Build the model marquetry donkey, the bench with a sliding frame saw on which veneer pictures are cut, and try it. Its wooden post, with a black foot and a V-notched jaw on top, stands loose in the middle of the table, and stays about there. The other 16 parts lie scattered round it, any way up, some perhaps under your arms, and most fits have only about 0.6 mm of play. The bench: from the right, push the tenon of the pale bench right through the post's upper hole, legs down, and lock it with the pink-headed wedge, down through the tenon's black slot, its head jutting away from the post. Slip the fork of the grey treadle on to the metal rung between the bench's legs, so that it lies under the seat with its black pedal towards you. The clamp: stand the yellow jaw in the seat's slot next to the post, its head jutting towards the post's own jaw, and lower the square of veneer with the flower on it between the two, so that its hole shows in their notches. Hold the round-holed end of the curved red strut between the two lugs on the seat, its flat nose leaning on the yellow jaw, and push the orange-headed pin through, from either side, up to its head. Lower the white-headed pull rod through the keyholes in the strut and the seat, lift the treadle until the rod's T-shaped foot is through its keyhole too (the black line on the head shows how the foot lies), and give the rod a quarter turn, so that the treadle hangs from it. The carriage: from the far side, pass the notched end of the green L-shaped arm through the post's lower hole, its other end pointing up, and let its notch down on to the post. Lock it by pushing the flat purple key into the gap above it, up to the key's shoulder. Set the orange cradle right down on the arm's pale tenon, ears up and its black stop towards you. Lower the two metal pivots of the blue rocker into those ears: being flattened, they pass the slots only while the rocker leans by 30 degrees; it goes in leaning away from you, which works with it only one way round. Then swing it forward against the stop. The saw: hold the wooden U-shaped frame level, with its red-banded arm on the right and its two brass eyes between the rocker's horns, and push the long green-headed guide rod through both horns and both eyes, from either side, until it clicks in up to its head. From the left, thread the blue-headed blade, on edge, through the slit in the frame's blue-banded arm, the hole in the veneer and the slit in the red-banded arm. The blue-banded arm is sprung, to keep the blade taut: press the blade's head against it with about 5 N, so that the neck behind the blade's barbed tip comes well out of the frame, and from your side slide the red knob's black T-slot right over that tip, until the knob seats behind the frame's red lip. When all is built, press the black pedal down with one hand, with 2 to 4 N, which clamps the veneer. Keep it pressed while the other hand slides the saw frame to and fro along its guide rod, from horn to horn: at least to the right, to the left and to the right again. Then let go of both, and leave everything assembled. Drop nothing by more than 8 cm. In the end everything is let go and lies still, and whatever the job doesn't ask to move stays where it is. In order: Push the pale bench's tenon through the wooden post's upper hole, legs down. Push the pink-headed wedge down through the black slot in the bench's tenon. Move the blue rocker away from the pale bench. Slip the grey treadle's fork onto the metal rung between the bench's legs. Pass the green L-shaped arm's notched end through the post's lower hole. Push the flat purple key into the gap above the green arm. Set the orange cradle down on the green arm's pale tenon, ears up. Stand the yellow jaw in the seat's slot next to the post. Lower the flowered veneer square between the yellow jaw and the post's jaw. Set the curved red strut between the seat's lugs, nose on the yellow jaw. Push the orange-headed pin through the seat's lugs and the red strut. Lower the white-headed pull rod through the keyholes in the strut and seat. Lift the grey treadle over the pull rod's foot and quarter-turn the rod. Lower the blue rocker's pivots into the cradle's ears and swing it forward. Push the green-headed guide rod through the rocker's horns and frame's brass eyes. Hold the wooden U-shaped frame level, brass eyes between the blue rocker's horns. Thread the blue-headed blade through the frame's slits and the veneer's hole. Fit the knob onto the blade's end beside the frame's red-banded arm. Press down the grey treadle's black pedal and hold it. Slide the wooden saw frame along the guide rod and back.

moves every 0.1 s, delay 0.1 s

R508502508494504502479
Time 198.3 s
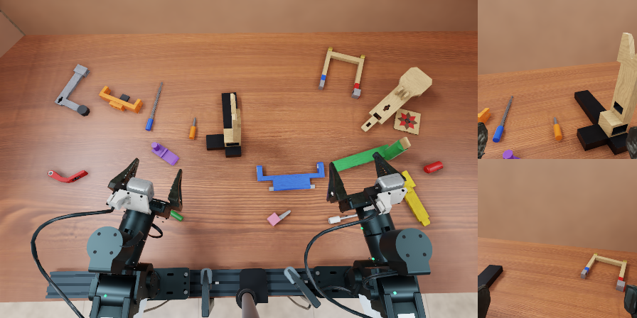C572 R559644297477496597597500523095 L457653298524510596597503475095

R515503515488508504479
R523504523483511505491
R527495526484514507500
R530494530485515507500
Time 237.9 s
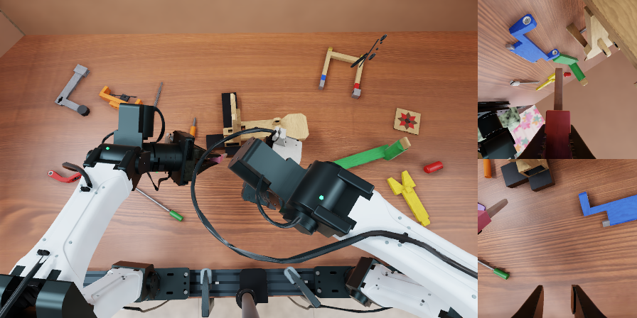C572 R510648287479590539594529484021 L490658303583554514518451585013

R499504515526494491500 L495498533478486505490
R497504515526493490500 L497499535478486505490
R497504515526494490500 L498500536478486505490
R497503514526494489500 L501503536478486506490
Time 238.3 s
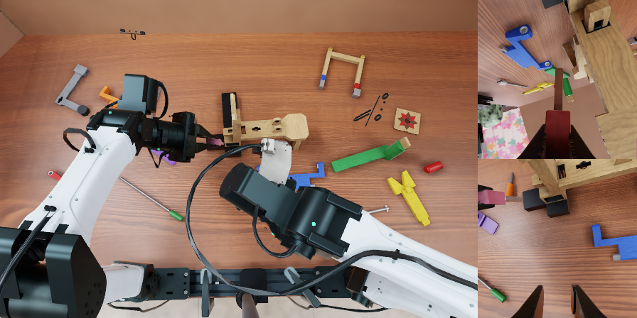C572 R506649290478578558596528500021 L489658313578561510509474596013

R498503512525495489500 L503505535479486506490
R502502509519497490500 L503504525485489505490
R503501508518498490500 L507508518488492504490
R501500507518499492500 L508510513490493504490
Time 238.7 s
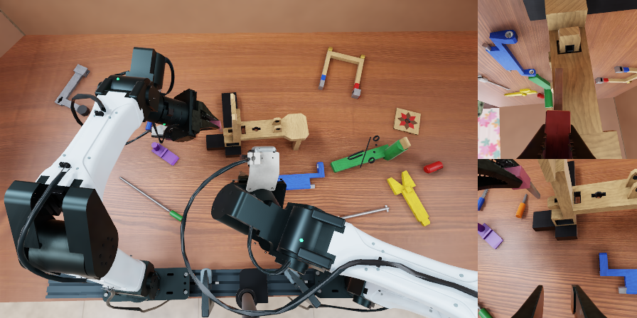C572 R503650292478566571597522510021 L489659322574567507499491600013

R500501505518499492500 L509512513490494504490
R503502505514500492500 L506509509492495503490
R504502504514500491500 L506507507495497502490
R503503503514500492500 L506507504497498502490
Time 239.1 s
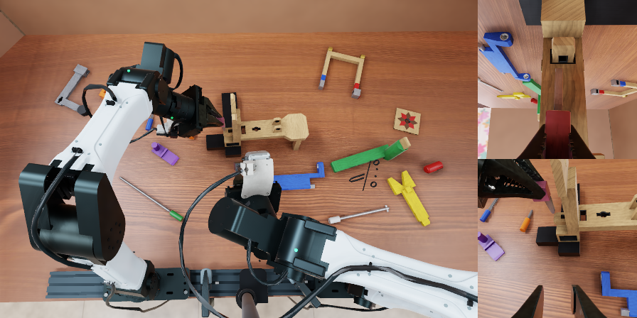C572 R501649293477556580597517516021 L491663325572569505495498600013

R502505501514500491500 L508508503
R504505501513501491500 L508508503
R504505500517502490500 L505507503
R505506497521502489500 L503507501
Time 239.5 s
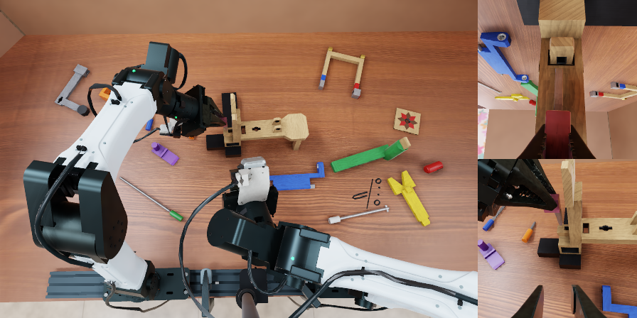C572 R500649292476545586597513520021 L493663326571570505495498600013

R508507498517502488500 L502507501
R512507500510503488500 L502506501
R510504502506504491500 L502506501
R506503501504503495500 L502506501
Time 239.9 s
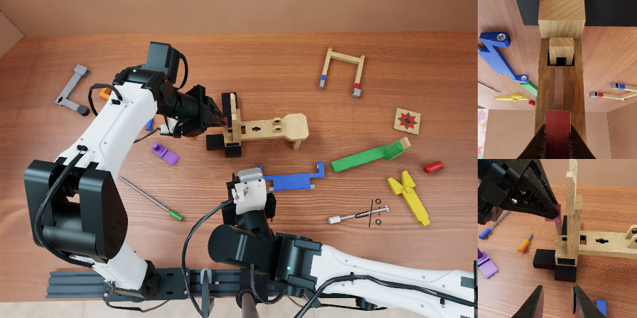C572 R500650291479536591598505521021 L493664326571570505494499600013

R504504501503502496500 L502505501
R504505501502502496500 L502502500
R503504500502501497500
R502502500
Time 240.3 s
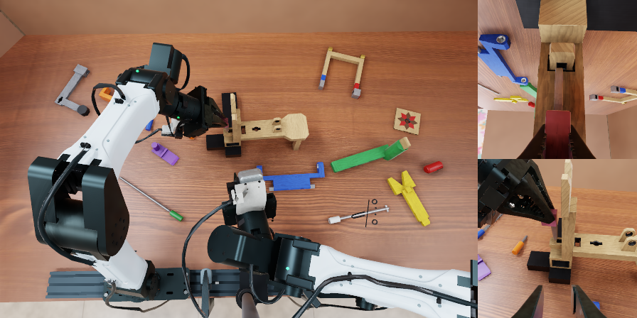C572 R501651291481535592598501519021 L493665326571570505494500600013

hold
hold
hold
hold
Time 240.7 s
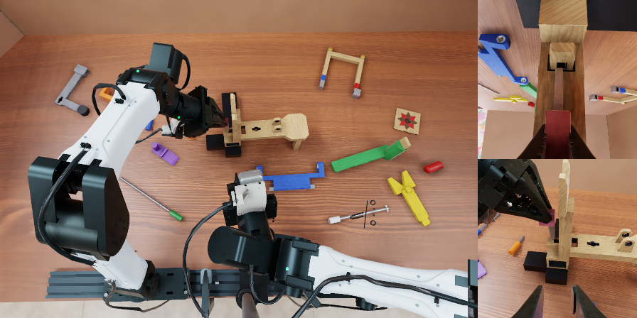C572 R501651291482534592598500519021 L493665326571570505494500600013

L502501500
L503501501
L505502501501500500490
L505502501
L503503499
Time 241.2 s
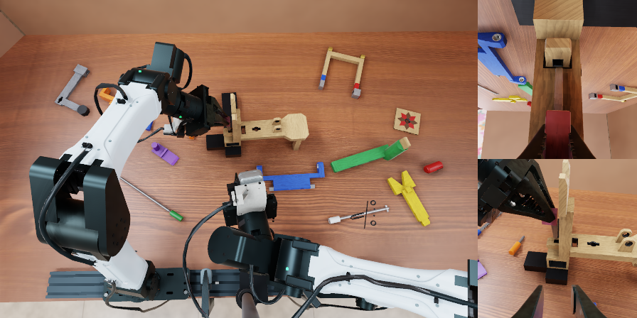C572 R501651291482534592598500519021 L495665327571570506494497600013

L500503497
L499503498
L499503498
L499503498
L499503498
L499503498
L499502498
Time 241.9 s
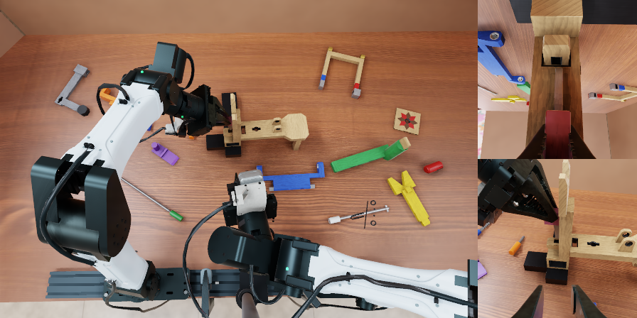C572 R501651291482534592598500519021 L495665327571570506494498600013

L499502499
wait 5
L499501501
L499502502
L500502501
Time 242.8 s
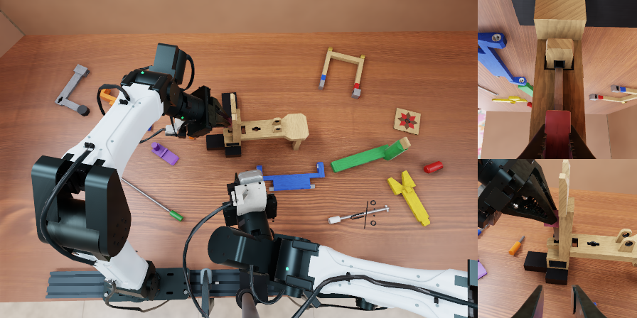C572 R501651291482534592598500519021 L495666326571570505494499600013

hold
L500500500
hold
L500500500
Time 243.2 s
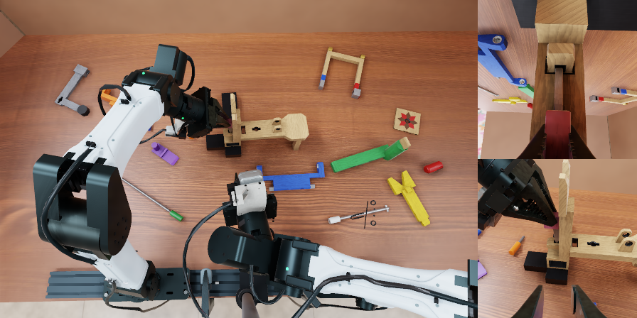C572 R501651291482534592598500519021 L495667326571571505494499600013

L500499500
L500499499
L500499499
L500500500
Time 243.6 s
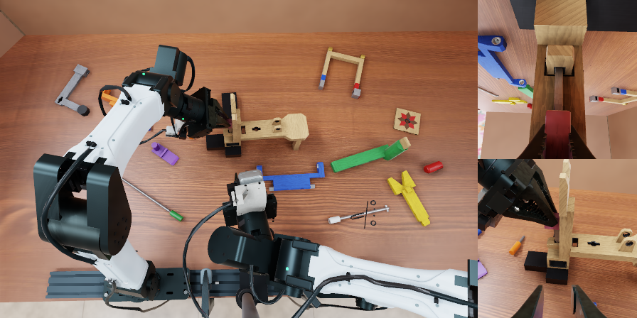C572 R501651291482534592598500519021 L495667326571570505494499600013

hold
L500499501
L500499502
L500500502
hold
L500500501
hold
L500500500
L500501500
hold
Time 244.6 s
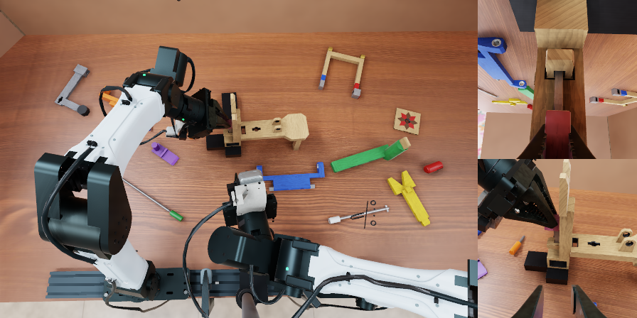C572 R501651291482534592598500519021 L495668326571570505494499600013

L500500501
hold
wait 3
L500501500
L500502501501500501490
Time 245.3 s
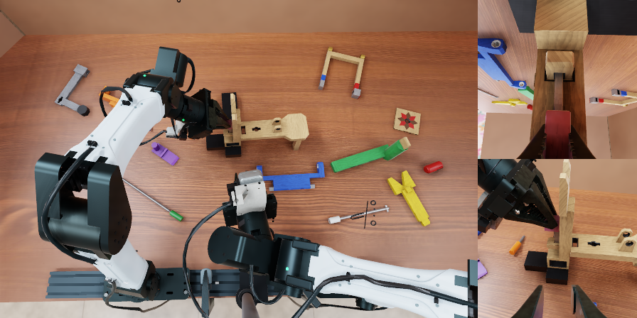C572 R501651291482534592598500519021 L495668326571570505494499600013

L499503500
L499503500
L500503500
L500504500
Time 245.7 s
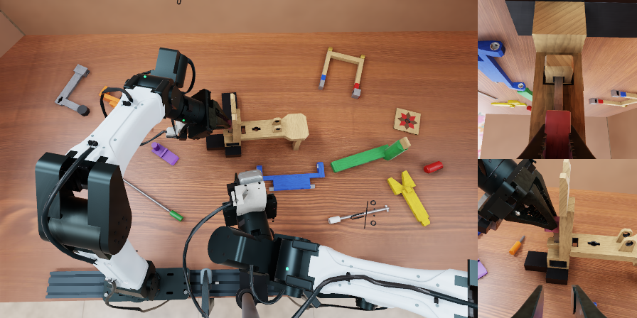C572 R501651291482534592598500519021 L495669326571571506494498600013

L500505500
L500505500
L500506500
L500506500
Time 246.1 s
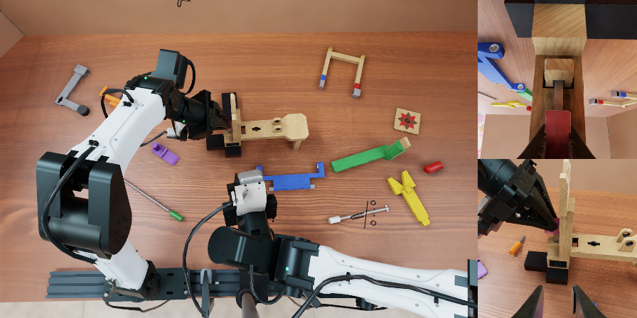C572 R501651291482534592598500519021 L495670326571570506494498600013

L500507500
L500507500500500500490
L500507500
L500506500
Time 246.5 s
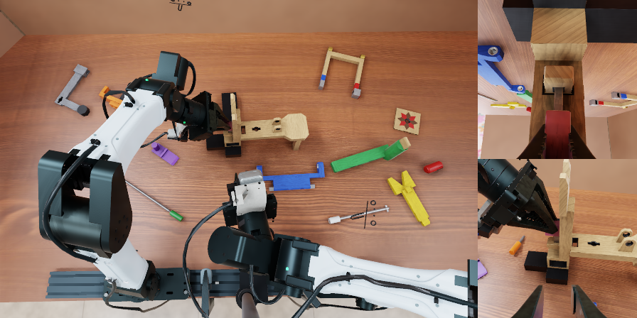C572 R501651291482534592598500519021 L495671326571570506494498600013

L499506501499500499490
L499506501
L500506500
L501505499
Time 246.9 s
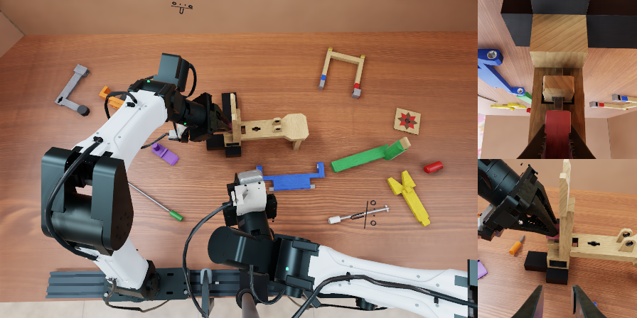C572 R501651291482534592598500519021 L495673326571570505494498600013

L501505499
L500504500
L500504500
L500504500
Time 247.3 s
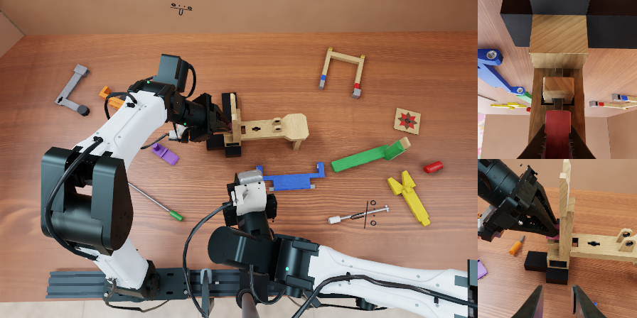C572 R501651291482534592598500519021 L495673326572569506494498600013

L499504500
L499504500
L500504500
L500503500
L499503500
L499503500
L499503500
L499503500
L500503500
L499503500
L499503500
L499503500
R505505503496496494540 L500501500500500500523
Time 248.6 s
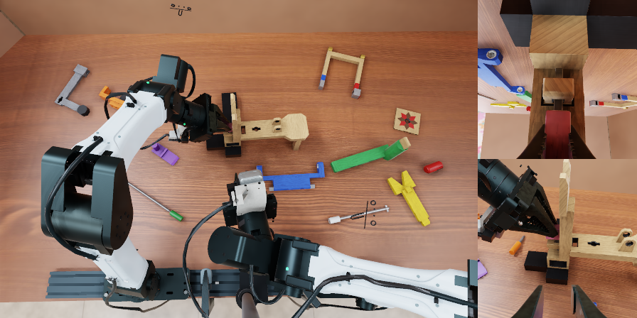C572 R501651291482534592598500519021 L495673326572569505494499600013

R509511506492492489540 L500500500500500500523
R513514507490487485524 L500499499500500500516
R513513506489484485506 L501491500
R512513503489482484500 L496481500
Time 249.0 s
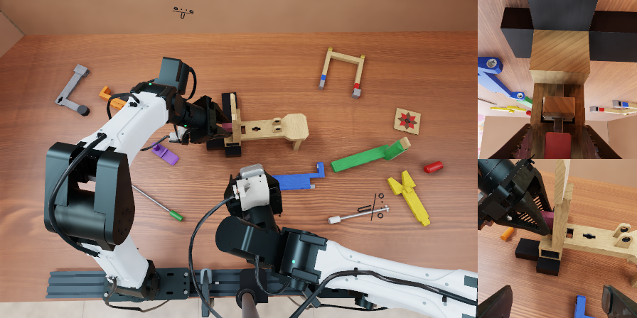C572 R505655294479544587596490527066 L495676326571570505494500600035

R511515501489480483500 L491473500
R510515499489479483500 L486463499505502499500
R510515499489479483500 L482452504512503499500
R509515498489478484500 L485450505521506501500
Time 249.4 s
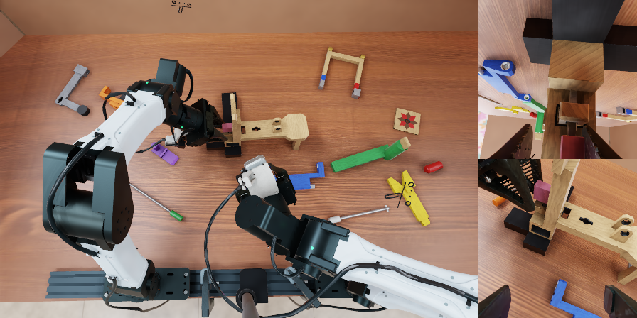C572 R510660295476559577587478544066 L491676323570571500494506600035

R509515498490478484500 L488451503528509503500
R508513498490478485500 L490457498530512506500
R509512499490478485500 L489468494529512508500
R508510500490479486500 L488475493528512509500
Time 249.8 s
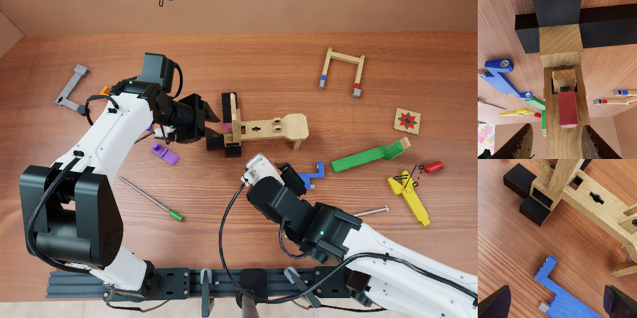C572 R516667295476573564573470562066 L488668323567573511503483599035

R506507501490478487500 L488476492528512510500
R504504502490478488500 L489475493529512510500
R504502504490478490500 L489474493529512510500
R504501504490477491500 L489474493528512510500
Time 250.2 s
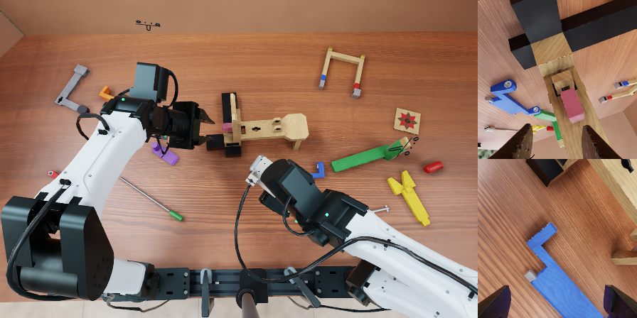C572 R522673295480585549555469577066 L484667321561576522515461591035

R505502503489477491500 L488475493528512510500
R505501503489477491500 L488475494529513510500
R505502504490477492500 L488475493529513510500
R505502506491477492500 L488475493528513510500
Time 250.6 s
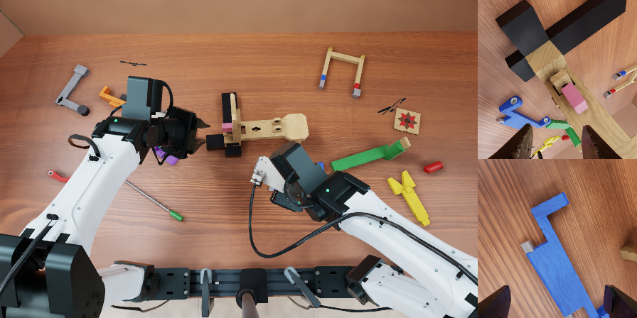C572 R527677295485594531535476590066 L481665319558575533530443577035

R506503507491477491500 L487475493528512510500
R507503507490478491500 L487475493529512510500
R508503508491478491500 L487476493529512510500
R508503508490478492500 L488477492528512511500
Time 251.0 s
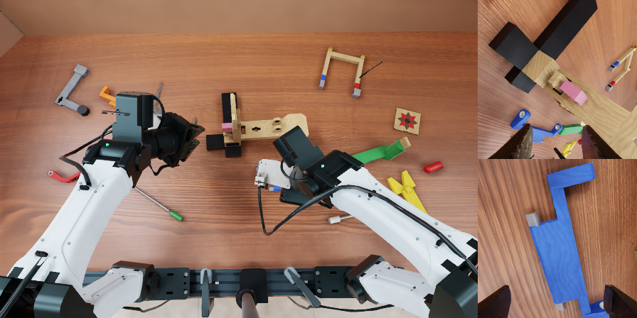C572 R531682295494599515514486598066 L477663317556570545542430557035

R509503507490478492500 L489477492528512511500
R504500508494484496500 L489477492528512512500
R499496507498490500500 L489477492528512512500
R496493507500495502500 L490478491528512512500
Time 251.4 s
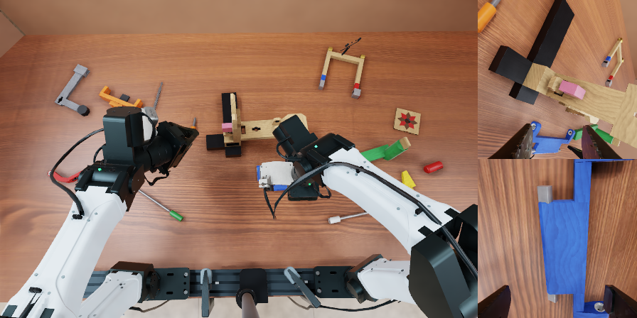C572 R534684295500600505496495600066 L473661315554563555554424535035

R496493506500498502500 L491479491528512512500
R497494506 L493479491528512512500
R497494505 L494479491528513512500
R497495504 L495479491528513512500
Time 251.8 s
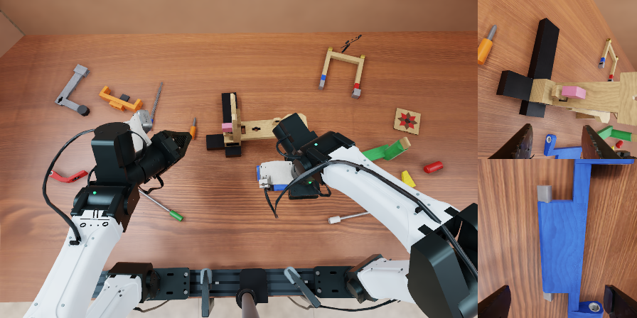C572 R534683296500600506495494600066 L469660314552555566565425511035

R497497502 L495479491528513512500
L496479490527513512500
L496479490527513512500
L497479490528513512500
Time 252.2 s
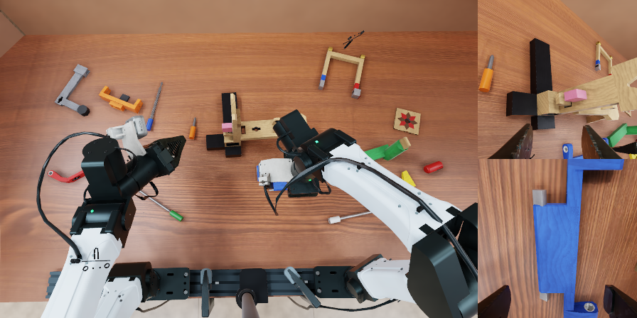C572 R533682297498600505495494600066 L466658313552544573573433488035

L498479490528514512500
L498479489527514512500
L498479488527514513500
L499479486528515513500
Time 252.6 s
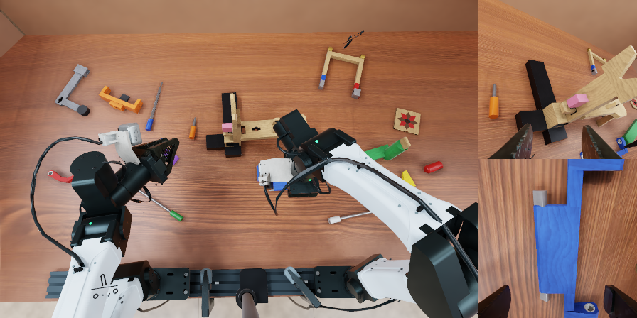C572 R533682297498600505495495600066 L462656313554533578578444470035

L500480485528515513500
L501482483527515514500
L501484481526515514500
L502486480524514514500
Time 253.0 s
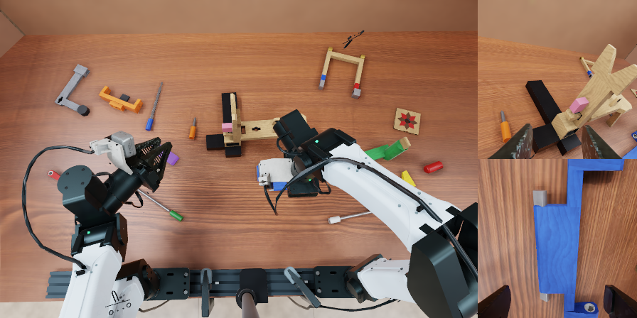C572 R533682297498600505495495600066 L459652310558518580580467449035

L503488481522513513500
L505489483519512512500
L505491484516511510500
L504491484514510510500
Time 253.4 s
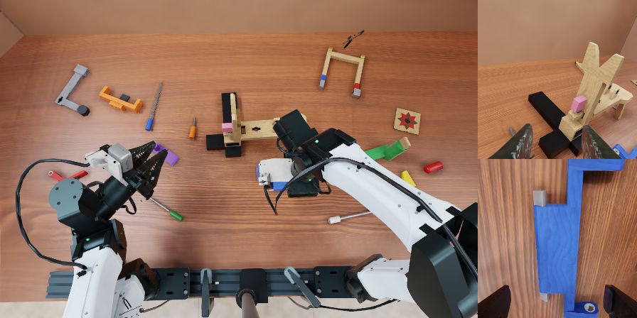C572 R533682297498600505495495600066 L458651307562511578578484440035

L503492485514509510500
L504491485515508510500
L505492488512507508500
L505493491507506505500
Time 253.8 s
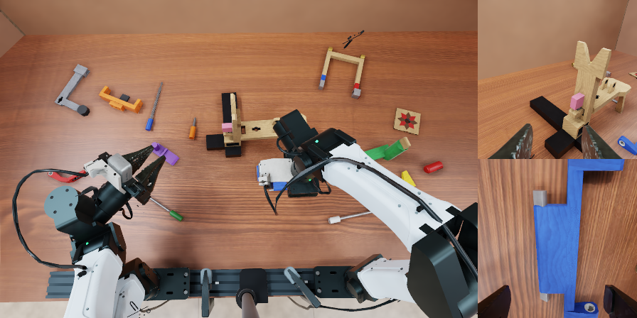C572 R533682297498600505495495600066 L457650304565508576576496435035

L504492493506505504500
L503492495505504504500
L502492495505503503500
L502492496505503503500
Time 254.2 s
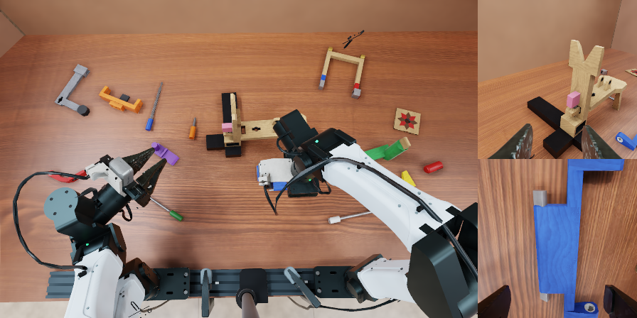C572 R533682297498600505495495600066 L458651303567507574574498433035

L502491497505502503500
L502493498504501502500
L501494499
L500497500
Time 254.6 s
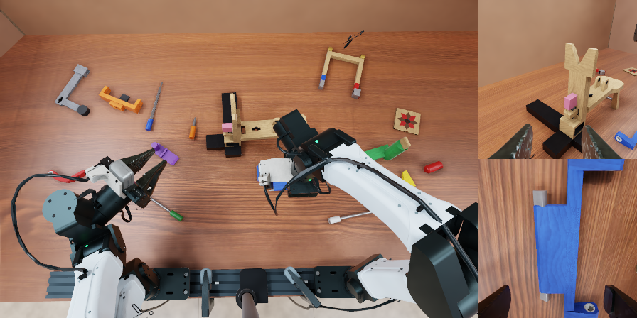C572 R533682297498600505495495600066 L459649302568506573573503432035

hold
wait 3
R501507500
R501514500
R502520499
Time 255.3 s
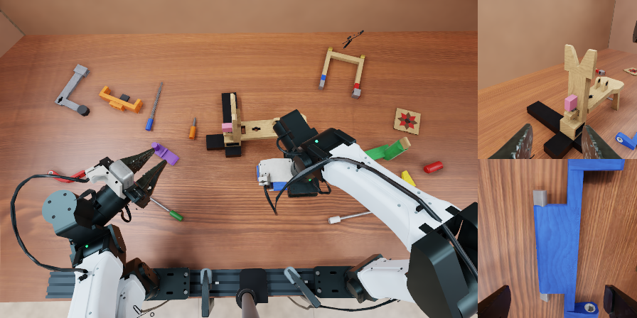C572 R533683298497600506495493600066 L459648302568506573573504432035

R504524495
R506526492497499498500
R505523492
R505520492
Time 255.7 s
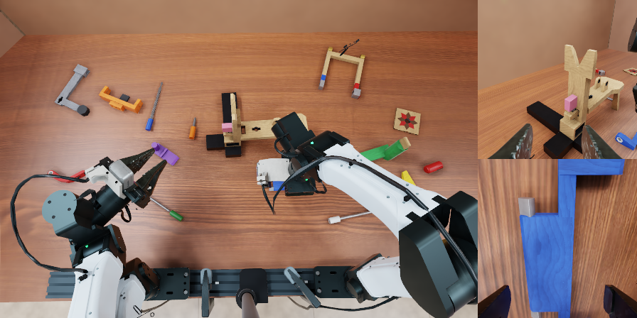C572 R533689299497600507495493600066 L459648302568506573573503432035

R505518493
R505517493
R505514492
R505513492
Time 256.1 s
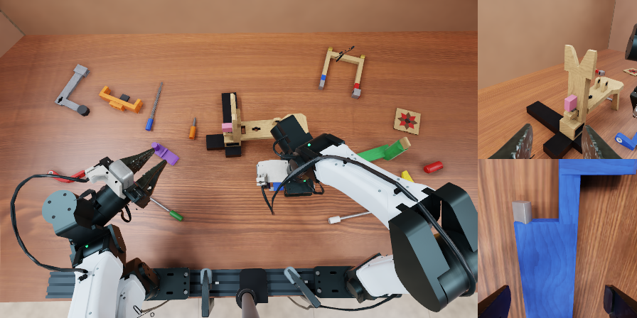C572 R533692299497600506495493600066 L459648302568506573573503432035

R505514493
R505514492
R505512491
R505509491
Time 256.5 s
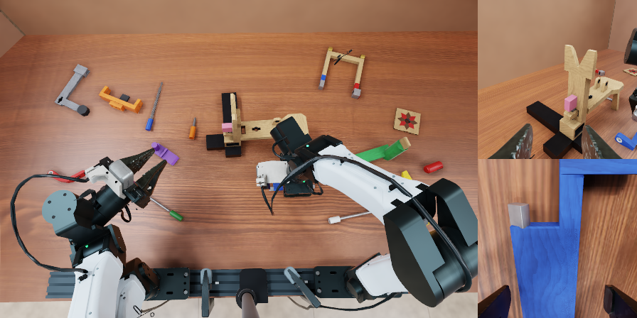C572 R533694299498600506495494600066 L459648302568506573573503432035

R504508492
R504508492
R504508492
R504506494
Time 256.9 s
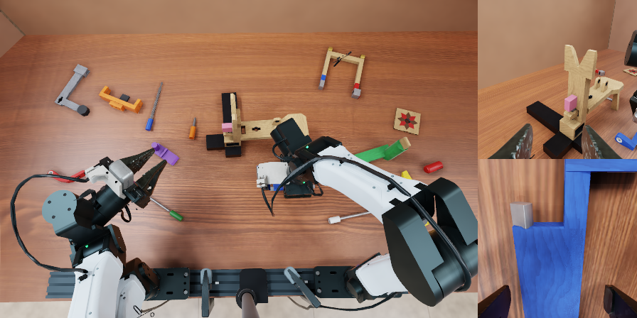C572 R533695298498600505495494600066 L459648302568506573573503432035

R502503497
hold
hold
hold
